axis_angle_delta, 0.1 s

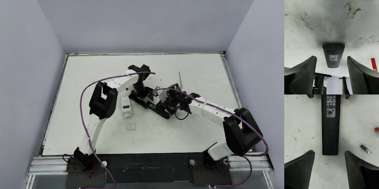R 269 -105 62, 34 45 -83, 80 -60 0, 58. L 337 -10 31, -14 -18 -97, 80 -60 -1, 63. Camera -170 19 950, 52 0 -85, -2 -100 -2

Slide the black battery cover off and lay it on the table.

left position: 0.3 -0.2 -0.8; rotation: -0.44 -0.90 0.02 0.7; gripper: 6.2
